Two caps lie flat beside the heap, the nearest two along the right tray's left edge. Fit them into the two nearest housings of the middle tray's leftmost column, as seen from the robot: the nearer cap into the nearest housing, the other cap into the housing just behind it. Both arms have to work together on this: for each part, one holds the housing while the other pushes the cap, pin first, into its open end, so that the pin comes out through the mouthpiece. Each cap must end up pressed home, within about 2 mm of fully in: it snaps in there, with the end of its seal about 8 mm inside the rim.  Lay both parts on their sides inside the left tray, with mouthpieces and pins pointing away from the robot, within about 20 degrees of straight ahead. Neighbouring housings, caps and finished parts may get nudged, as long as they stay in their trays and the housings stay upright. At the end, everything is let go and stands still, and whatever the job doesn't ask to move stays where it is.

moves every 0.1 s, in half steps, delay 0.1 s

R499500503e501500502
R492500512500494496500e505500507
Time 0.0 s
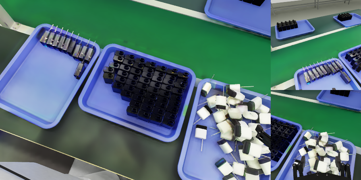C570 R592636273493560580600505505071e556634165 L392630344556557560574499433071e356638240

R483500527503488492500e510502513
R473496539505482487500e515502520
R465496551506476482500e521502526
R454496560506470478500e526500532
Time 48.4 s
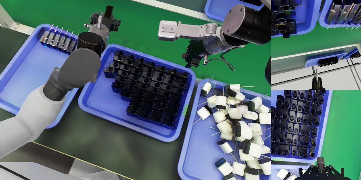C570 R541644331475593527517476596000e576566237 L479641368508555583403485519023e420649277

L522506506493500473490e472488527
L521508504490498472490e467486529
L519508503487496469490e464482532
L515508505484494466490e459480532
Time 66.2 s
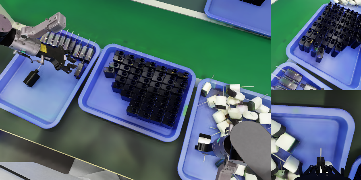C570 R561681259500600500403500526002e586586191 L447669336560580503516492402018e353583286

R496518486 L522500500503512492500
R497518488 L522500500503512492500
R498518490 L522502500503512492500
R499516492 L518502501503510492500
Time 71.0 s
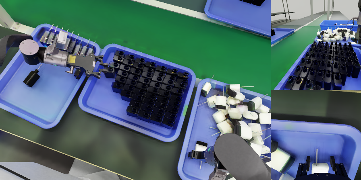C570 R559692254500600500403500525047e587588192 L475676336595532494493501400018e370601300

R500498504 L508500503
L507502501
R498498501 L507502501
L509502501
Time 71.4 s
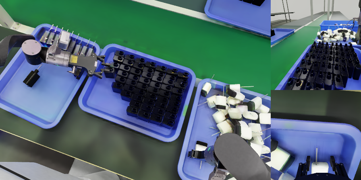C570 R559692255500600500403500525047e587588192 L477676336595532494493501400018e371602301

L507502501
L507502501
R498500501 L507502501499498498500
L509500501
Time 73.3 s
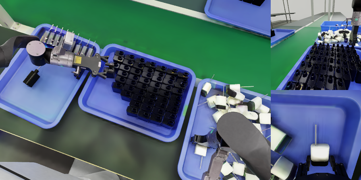C570 R562692267500600500404500528047e588587203 L480676336595531494494500400018e373603302

hold
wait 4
R502500499500500500460 L500500500500500500482
R500500500500500500460 L500500500500500500482
R500500500500500500464 L500500500500500500490
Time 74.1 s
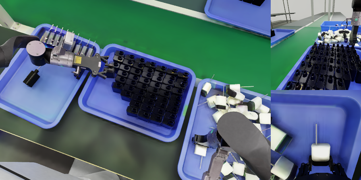C570 R562692267500600500404500528037e588587203 L480676336595531494494500400011e373603302

R500500500500500500464 L500500500500500500490
R500500500500500500464 L500500500500500500490
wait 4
R500488500 L499488498
R500476500 L499476498
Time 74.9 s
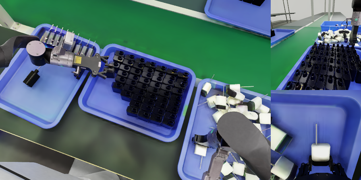C570 R562691267500600500404500528037e588587203 L480676336595531494494500400011e372602301

R500468500 L499468498
R500468500 L499468498
R499470503 L500468496
R499470503 L501470497
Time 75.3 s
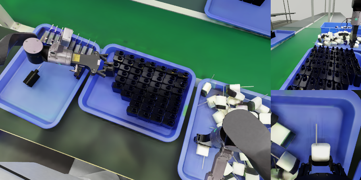C570 R563685267500600500404500528037e587586201 L480670335595531494494500400011e370599300

R498470501 L499470498
R498470501 L499470498
R498472505503502501490 L502470499
R497474508 L502472499
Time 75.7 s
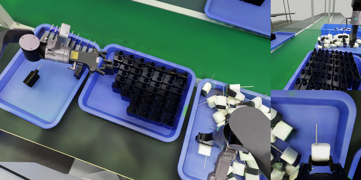C570 R562680267500600500404500528037e587585199 L480665335595531494494500400011e368597299

R496478510503504503490 L502472499
R493480514505504502490 L499474498
R492482518508506503490 L501472497504502500490
R487484521509506505490 L501470497508504499490
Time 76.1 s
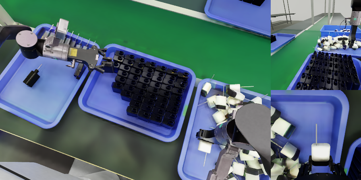C570 R561675270498600504405497531037e587584198 L480660335595531494494501400011e366595299

R488488518507506506490 L502474499514504498490
R491492515506506504490 L502482499519506499490
R492492516506506504490 L503486497523508499490
R490490517506506504490 L503490497528508499490
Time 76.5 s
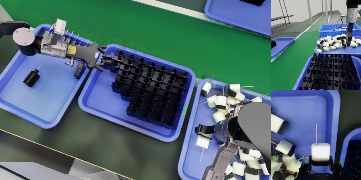C570 R559674273495600508407493535037e587584197 L481657335595532495490512401011e365593298

R488488522508508503490 L501492497532510500490
R487488525509508505490 L500496496535510501490
R484486524509506507490 L501496497535510501490
R486486523509508505490 L502496495534512499490
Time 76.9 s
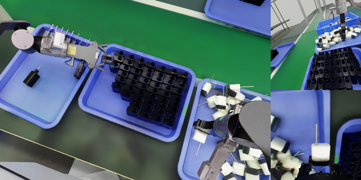C570 R557672278493599514409488539037e587584198 L481656335594533496484535408011e364592298

R486488523509508505490 L502496495534512499490
R486488523509508505490 L502496495534512499490
R486488523509508505490 L502496495534512499490
R484488524509506505490 L500496496534510499490
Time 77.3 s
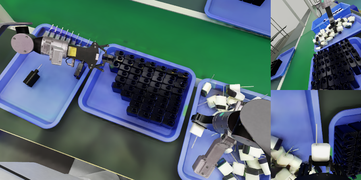C570 R555669283490597521413481545037e587584198 L482655334594534497476559423011e364592297

R488492514506504504490 L500496496520506501490
R490492513503504503490 L501494497519506499490
R489490515506506504490 L502496499526508500490
R492492516506504504490 L503496497522506500490
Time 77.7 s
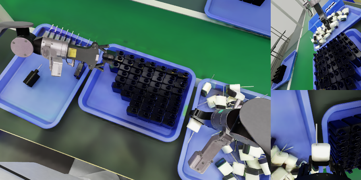C570 R553667286488596524415478547037e587584198 L482655334594534498473570434011e364591297

R492492512505504502490 L502496495519506499490
R493492514505504502490 L501496497522508500490
R490494513503504503490 L501498497520508501490
R491496510503502503490 L503496497526508500490
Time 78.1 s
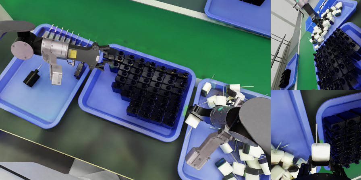C570 R551666289487595529417474549037e587584198 L482655334594535499470580448011e363591297

R494496507503502501490 L502494495534512499490
R496496506503502501490 L502494495536516498490
R495498504503502501490 L503494497534518499490
R494498507 L503496497532520500490
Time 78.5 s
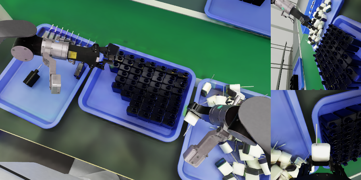C570 R551665290487594530418472550037e587584199 L483654333594534499467590471011e364591297

R493498505503502503490 L503498497530524500490
R493496505 L504498498528526499490e521490515
R497498503 L504496498528528499490
R496498506501502502490 L501498497529530501490
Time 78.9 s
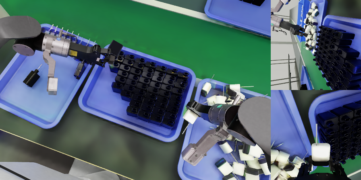C570 R550664292486594532418470550037e587584199 L484653332593535488465593500011e367591300

R496498506503504501490 L502498499527528502490
R496496506 L504496500526528500490
R493498505503502501490 L504496498528528499490
R494498507 L504498498529528501490
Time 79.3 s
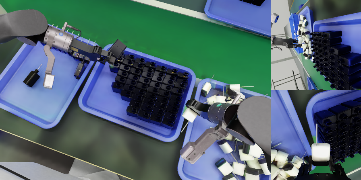C570 R550664293486593534420469551037e587584199 L484653331589539476467591526011e372590303

R493498505502502504490 L504496498527530502490
R493496505 L504494498526530500490
R498498505503502501490 L504496500528528499490
R498498505 L504498500524524501490
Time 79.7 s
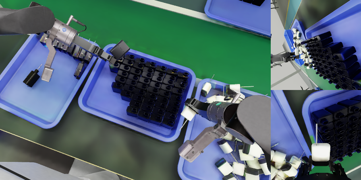C570 R549663294485592536421467552037e587584199 L484653330582545466475583550011e377589305

R495498504503502501490 L504496500520520501490
R495498504 L503496501519518499490
R494498502 L502498499520518501490
R496500502 L500500500512512502490
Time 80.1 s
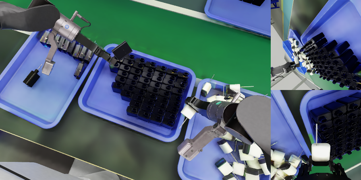C570 R549663295485592537422466552037e587584199 L485653330578549462482576562011e380587307

hold
L499504503
L498504501
L497504499
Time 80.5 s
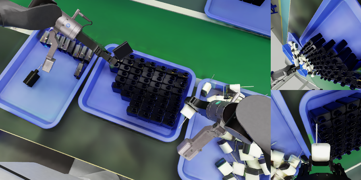C570 R548663295485592537422466552037e587584200 L485652330577551461484574565011e381586307

hold
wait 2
R500496515503502501490e501500508
R497484555508508499490e501496539
R489466609514514498490e498492579
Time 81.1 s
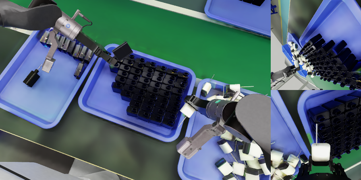C570 R548661300486591540423465554037e587583205 L485653330577551461484574565011e381586307

R469450649520516502490e490494612
R442440673525518507490e478500630
R411434677527518513490e462508639
R389434665523518519490e452514635
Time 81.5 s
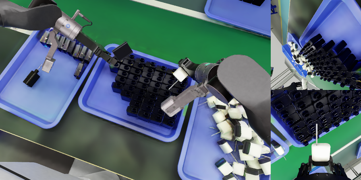C570 R541651329489584554431455557037e584583223 L485653330577551461484574565011e381586307

R383444635518516523490e446520615
R398458599513512521490e450520588
R432476556508508514490e468514552
R472490522502504506490e485506521
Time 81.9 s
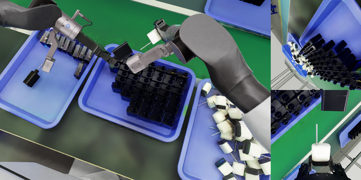C570 R519640354484574566446438557037e575586244 L485653330577551461484574565011e381586307

R495500504
hold
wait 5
R483506490e498502501
R448514469e498506505
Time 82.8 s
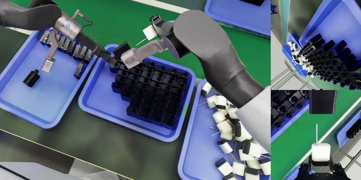C570 R518640355485574566447438557037e574587246 L485653330577551461484574565011e381586307

R436518460e496506506
R459514474e497504503
R490506491
hold
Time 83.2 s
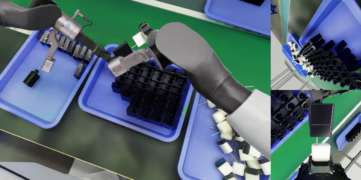C570 R510642350484574565446438557037e573588247 L485653330577551461484574565011e381586307

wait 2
R491504493502498499490
R485506489
R482506488
R483506490
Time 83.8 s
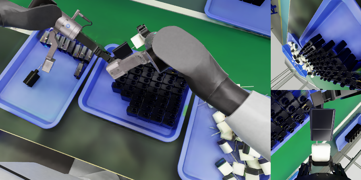C570 R508643348484573566446438556037e573588247 L485653330577551461484574565011e381586307

R481506491
R483506490
R488504492
R488504492
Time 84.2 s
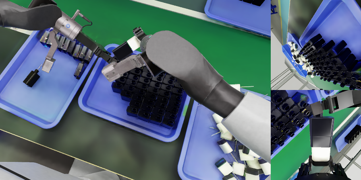C570 R505644347484573566446438556037e573588248 L485653330577551461484574565011e381586307

R489504494
R489504494
R491504493
R491504493
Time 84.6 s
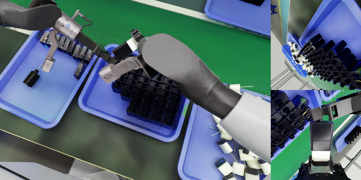C570 R503644346484573566446438556037e572589248 L485653330577551461484574565011e381586307

R491504495
R491502495
R491502495
R490504496
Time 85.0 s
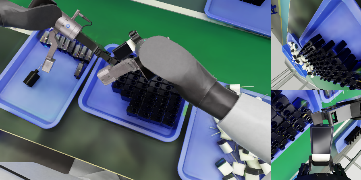C570 R502645345484573566446438556037e572589249 L485653330577551461484574565011e381586307

R491504495
R491504493
R491502495
R491502495
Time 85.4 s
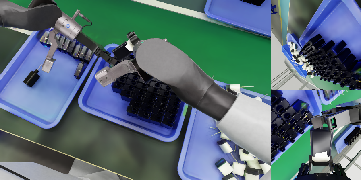C570 R500645344484573566446438556037e572589249 L485653330577551461484574566011e381586307

R491502495
R492504497
R495502498
hold
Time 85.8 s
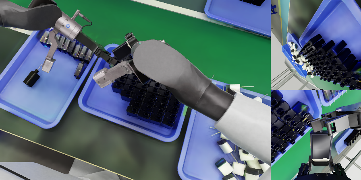C570 R499646343484574566446438556037e571589249 L485653330577551461484574566011e381586307

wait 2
R499500498500500500514
R499500498500500500509
R500500500500500500507
hold
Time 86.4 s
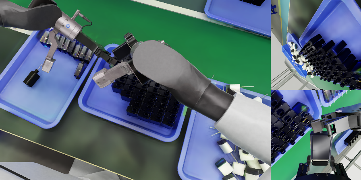C570 R499646343484574566446438556045e571589249 L485653330577551461484574566011e381586307

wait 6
R511496506e501498497
R529490518e507496491
R538486523e509494490
R524488516e506496493
